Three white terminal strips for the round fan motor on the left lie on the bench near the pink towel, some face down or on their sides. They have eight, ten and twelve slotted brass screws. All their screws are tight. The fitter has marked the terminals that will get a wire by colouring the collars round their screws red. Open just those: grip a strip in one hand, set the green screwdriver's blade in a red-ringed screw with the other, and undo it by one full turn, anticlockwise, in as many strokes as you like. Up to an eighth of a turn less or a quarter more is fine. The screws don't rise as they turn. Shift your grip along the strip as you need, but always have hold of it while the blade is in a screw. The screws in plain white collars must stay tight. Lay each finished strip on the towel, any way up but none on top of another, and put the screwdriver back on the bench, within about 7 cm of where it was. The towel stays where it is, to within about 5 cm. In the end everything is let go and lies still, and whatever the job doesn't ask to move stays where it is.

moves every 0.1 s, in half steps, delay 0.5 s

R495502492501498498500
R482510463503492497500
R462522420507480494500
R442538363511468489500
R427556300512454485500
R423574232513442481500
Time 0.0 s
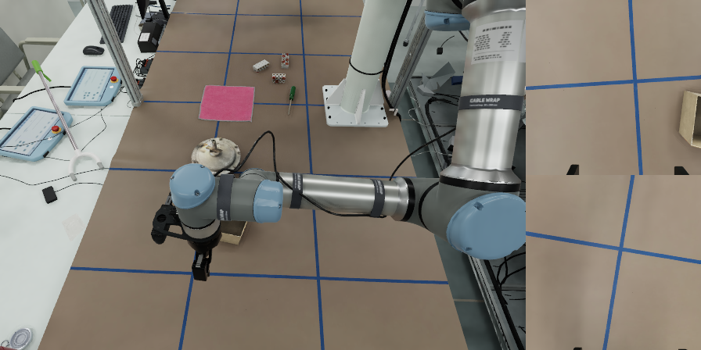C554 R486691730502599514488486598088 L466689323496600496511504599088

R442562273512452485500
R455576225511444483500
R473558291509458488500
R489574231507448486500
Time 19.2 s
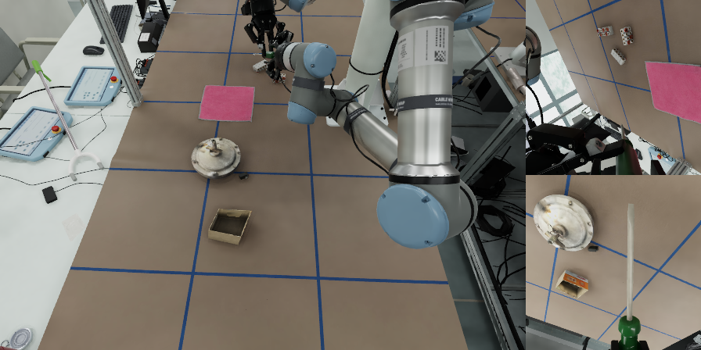C554 R504652480512576436593515535023 L504649477463548579468573440050

L500500500500500500460
L500500500500500500460
L500498500
L500498500500500500464
L500498500500500500477
L500498500500500500478
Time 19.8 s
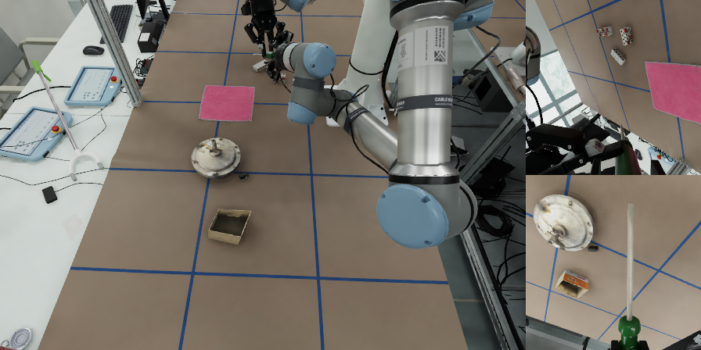C554 R504652480512576436593515535023 L504650477463549579468573440050

L500498500500500500478
R500500500500500500537
R500500500500500500537
R500500500500500500537
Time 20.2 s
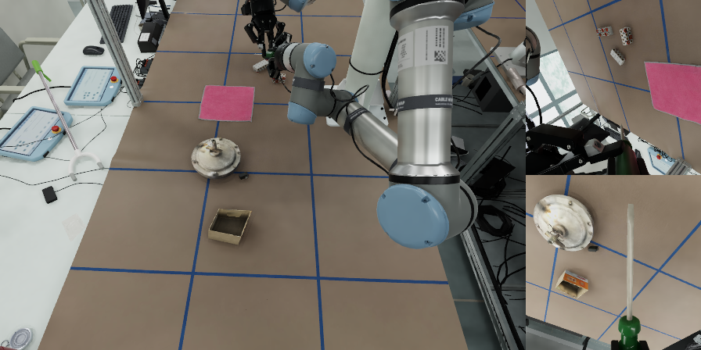C554 R504652480512576436593515535023 L504650477463549579468573440023

R500500500502500501537
R500500500502500501535
R500500500500500500521
R501498498500500500507
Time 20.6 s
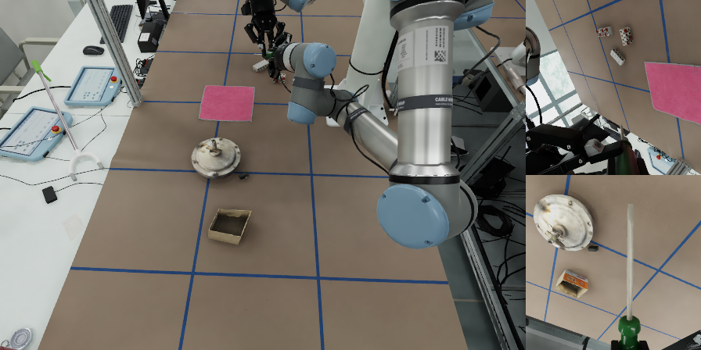C554 R504652480512576436593515535023 L504650477463549579468573440023

R503496499
R503496499
hold
hold
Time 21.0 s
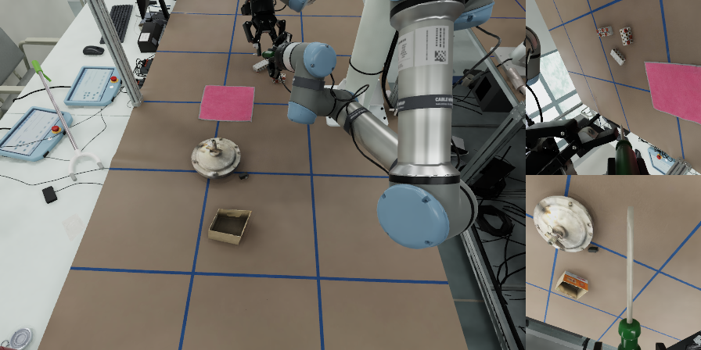C554 R503653480512576436593515535057 L504649477463549579468573440023

hold
hold
hold
R511482523
R532446568
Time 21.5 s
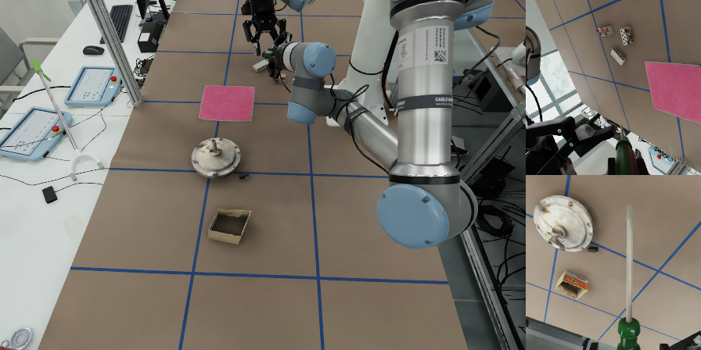C554 R504652480512576436593515535060 L504649477463549579468573440023

R544430593
R536440586
R526458563
R513478539
R505492521
R500500511
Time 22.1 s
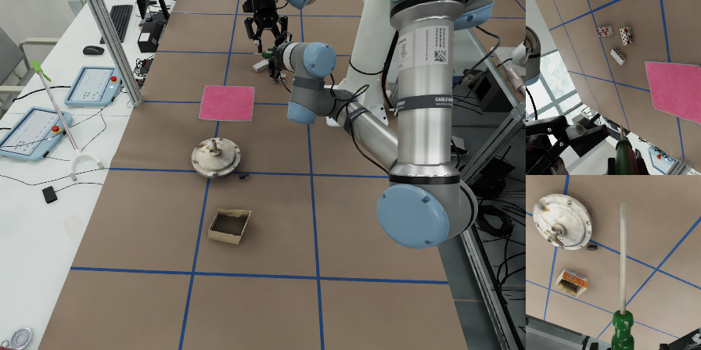C554 R506650482512576436593515535060 L504649477463549579468573440023

R497504503
R495506496
R496506494
R496504492
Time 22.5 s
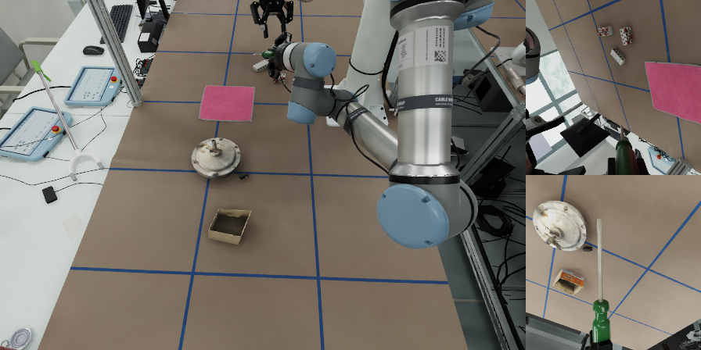C554 R510643490512576436593515535060 L504649477463549579468573440023

R496504492
R498500493
R500498496
R501498496
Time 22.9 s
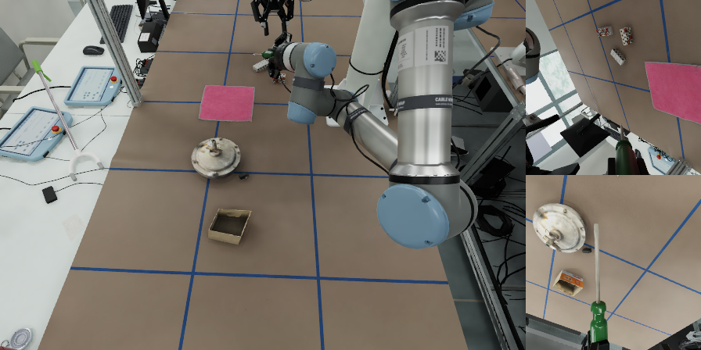C554 R510643492512576436593515535060 L504649477463549579468573440023

hold
hold
hold
hold
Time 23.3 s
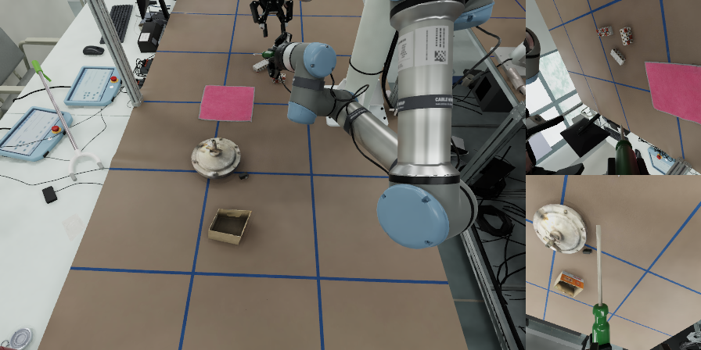C554 R509644491512576436593515534060 L504649477463549579468573440023

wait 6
R500508504
R500524513502498505500
R501548526505492510500
R502578541511486517500
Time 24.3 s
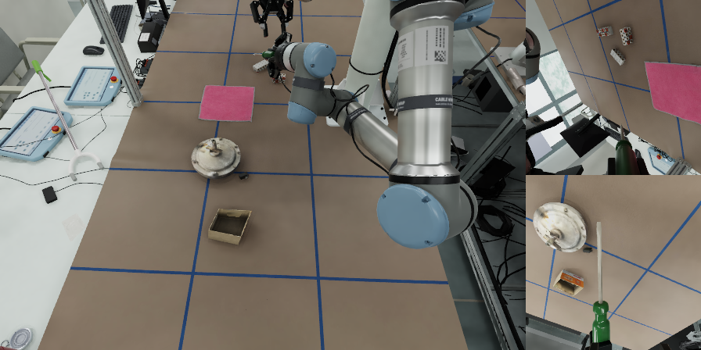C554 R509643491512576436593515535060 L504649477463549579468573440023

R505610560515480523500
R509640580520474527500
R516666600524466533500
R521686621530458535500
R529698641533452538500
R537704659537444537500
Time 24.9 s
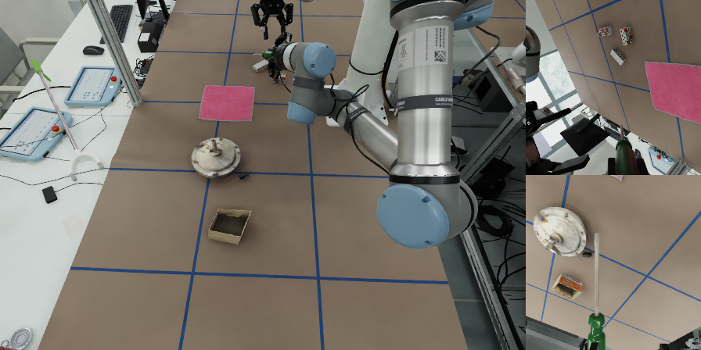C554 R510648494511577438591517537060 L504649477463549579468573440023

R532656627530456528500
R536654637532452529500
R542652650533446527500
R550658670537438527500
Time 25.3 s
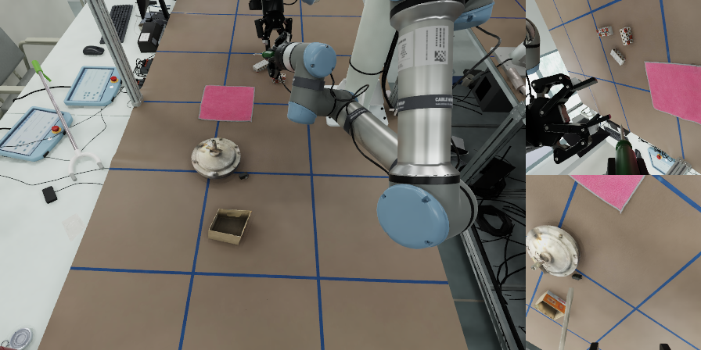C554 R511667505508584447583524551060 L504649477463549579468573440023

R554660687541432526500
R558652694542430524500
R558636693544430521500
R555618685541432517500
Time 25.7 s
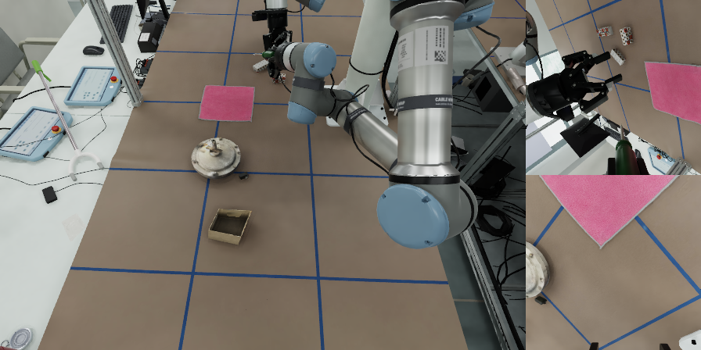C554 R515688522505592460567526569060 L504649477463549579468573440023

R550598668537436514500
R543578646533444510500
R536560620528454506500
R527542589520466503500
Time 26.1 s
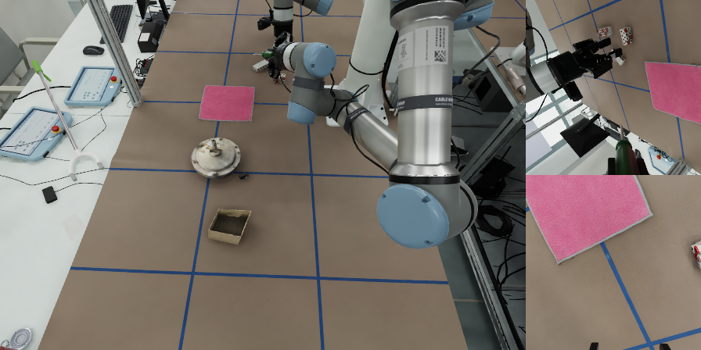C554 R521707543503597477543520588060 L504649477463549579468573440023

R517526558512478502500
R509514533506488500500
R504506517504494501500
R502504507
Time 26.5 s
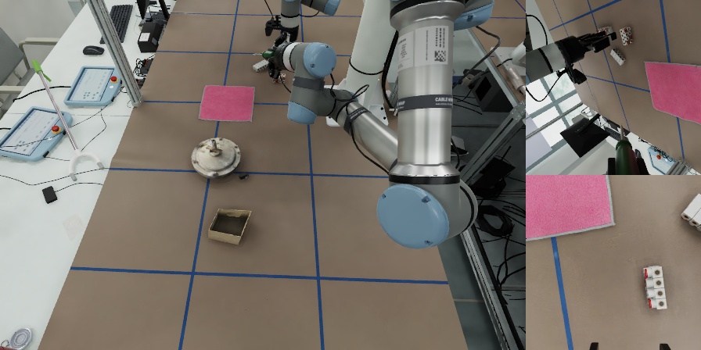C554 R527720564501600493517507598060 L504649477463549579468573440023

hold
hold
hold
hold
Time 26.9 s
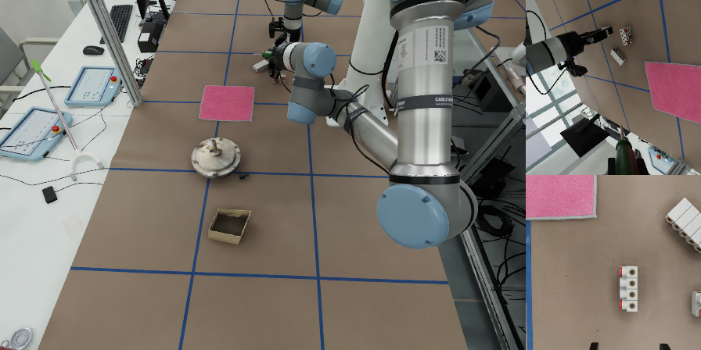C554 R530724572500600500506500600060 L504649477463549579468573440023

hold
R484526498
R449586498
R415642505498502499500
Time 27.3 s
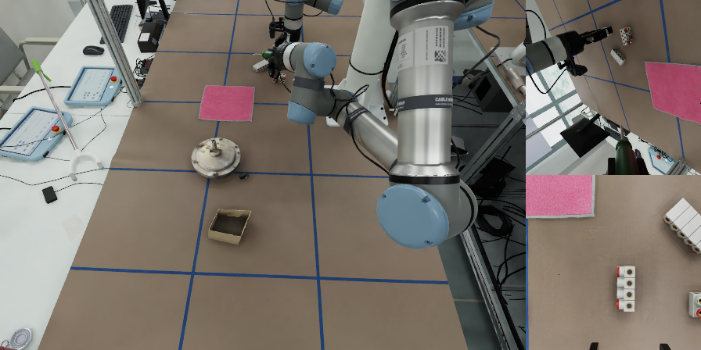C554 R530724573500600500505500600060 L504649477463549579468573440023

R403656509
R421626511
R445584509
R470546506
R484522503
R491508501
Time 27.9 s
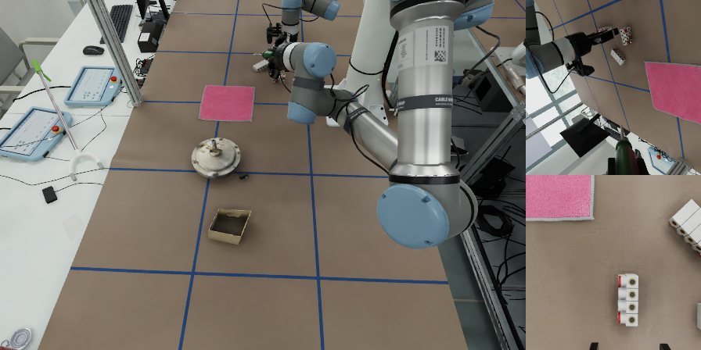C554 R526733573500600501505499600060 L504649477463549579468573440023

R494502500
R496500500
hold
hold
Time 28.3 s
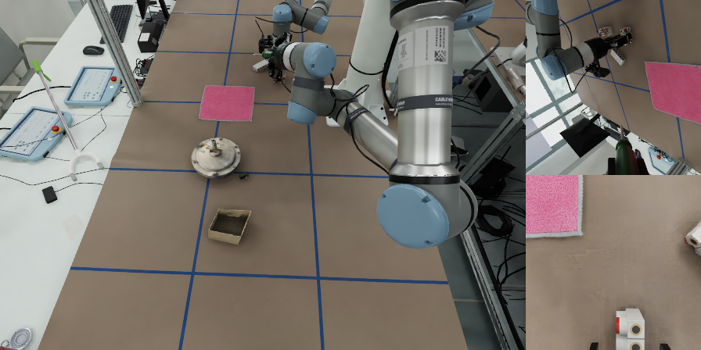C554 R518745574500600500506500600060 L504649477463549579468573440023

hold
hold
hold
R501498498500500500460
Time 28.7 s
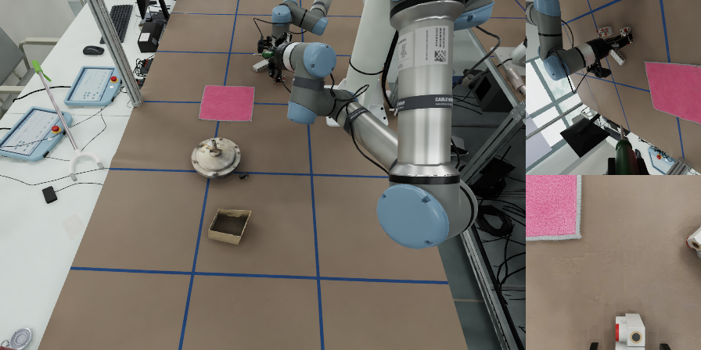C554 R518746574500600500506500600060 L504649477463549579468573440023

R501498498500500500460
R501498498500500500460
R501500498
R500500500500500500460
R500500500500500500461
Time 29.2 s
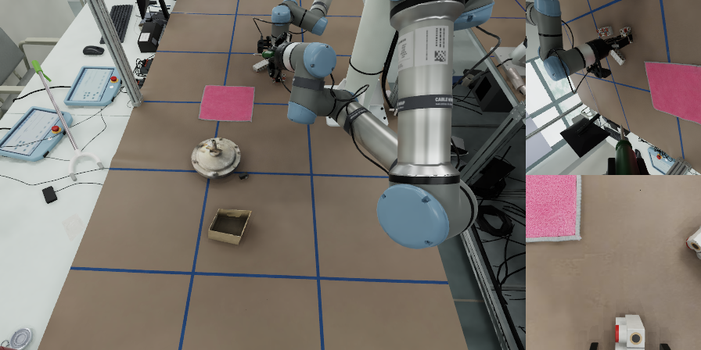C554 R517746574500600500506500600060 L504649477463549579468573440023

R500500500500500500474
R500502500500500500474
R500492500500500500474
R500482500
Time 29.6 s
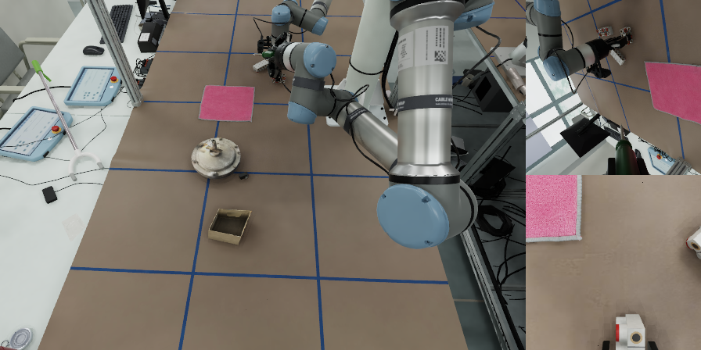C554 R517746574500600500506500600032 L504649477463549579468573440023

R500472500
R500464500
R499460502
R499458502
R499468502
